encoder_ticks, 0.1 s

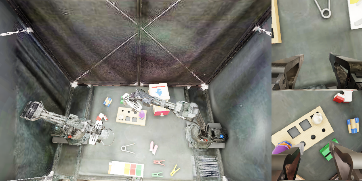R joints -19 30 -30 7 74 108, 151 71 182, -4 28 -96, 61 77 20, 52. L joints -12 -36 51 1 54 -2, -50 240 150, -6 -33 -94, -98 21 -1, 53. Camera -231 -4 1239, 44 2 -90, 3 -100 -1
1837,2388,1705,2129,2894,3273,52,1906,1642,2629,2056,2665,2028,53

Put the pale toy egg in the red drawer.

1860,2451,1615,2137,2904,3340,53,1906,1642,2629,2056,2665,2028,53
